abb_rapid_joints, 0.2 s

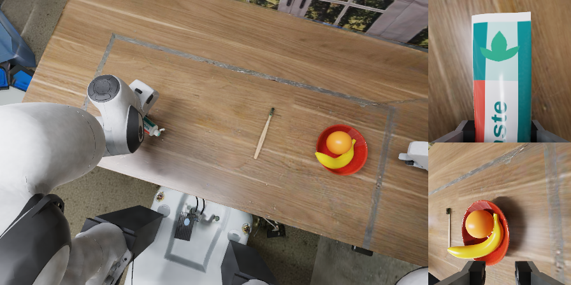R joints -19 31 -14 -103 36 109 -7, 540 -488 164, 0 54 -84, 0 -84 -54, 26. L joints -28 17 26 -152 -30 166 -4, 405 282 62, 0 0 -100, 97 -24 0, 37. Camera 291 -10 865, 16 5 -99, 34 -94 0
T_ROB_R: MoveAbsJ [-19.0,30.7,-14.2,-102.8,36.3,108.9,-7.1], vmax, fine, tool0;
T_ROB_R: g_MoveTo 25.5;
T_ROB_L: MoveAbsJ [-27.8,17.2,25.6,-152.0,-30.3,165.7,-4.3], vmax, fine, tool0;
T_ROB_L: g_MoveTo 36.8;

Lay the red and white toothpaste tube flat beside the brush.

T_ROB_R: g_MoveTo 25.1;
T_ROB_L: MoveAbsJ [-41.7,17.4,31.3,-149.1,-29.7,161.8,-36.3], vmax, fine, tool0;
T_ROB_L: g_MoveTo 33.1;
